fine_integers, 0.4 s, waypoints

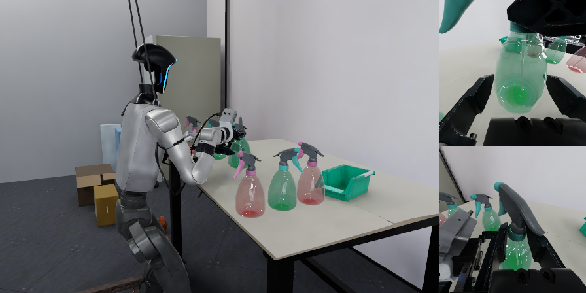R 342 -15 177, 89 44 -12, 44 -90 -1, 30. L 334 -6 105, 57 -80 -17, -81 -58 5, 81. Camera -276 -1116 409, 42 88 -22, 90 -43 0
34179,-1507,17735,-20978,-4792,-18491,2999,33436,-598,10542,18148,-8835,14942,8109

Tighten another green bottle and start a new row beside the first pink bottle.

34179,-1523,17802,-20954,-4776,-18515,0,32599,656,11145,17960,-8877,15177,8179
